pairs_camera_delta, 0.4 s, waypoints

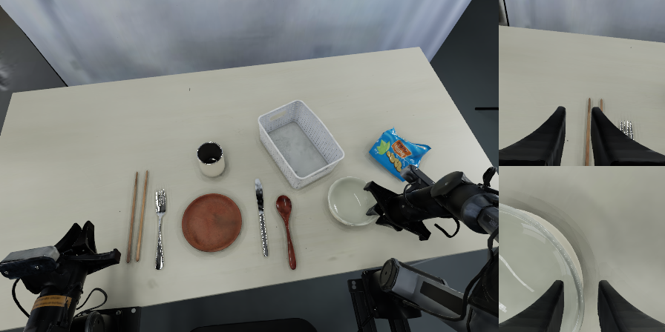R 303 117 686, -22 31 93, 73 68 -5, 23. L -317 121 547, -13 -69 71, 98 -18 1, 16. Camera 718, 0 -46 -89

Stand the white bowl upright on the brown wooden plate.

R: position x=-3 y=+5 z=+12 rotation rx=+0.2 ry=+0.3 rz=-0.7 grip=-23 | L: position x=+0 y=+0 z=+0 rotation rx=+0.1 ry=+0.0 rz=+0.0 grip=+1
